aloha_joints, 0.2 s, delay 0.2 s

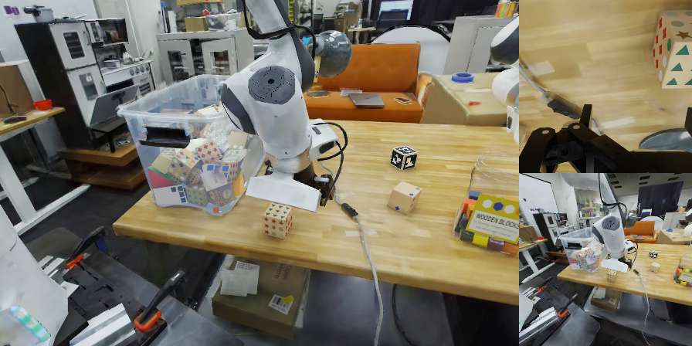R joints -18 28 -3 -129 98 165 -124, 508 -224 88, 46 6 -89, -12 99 1, 87. Camera -13 -469 485, 71 50 -49, 55 -84 -6
[-0.322, 0.487, -0.048, -2.250, 1.716, 2.884, -2.159, 0.99]

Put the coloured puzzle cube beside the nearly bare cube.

[-0.316, 0.391, -0.033, -2.384, 1.865, 2.885, -2.327, 1.00]
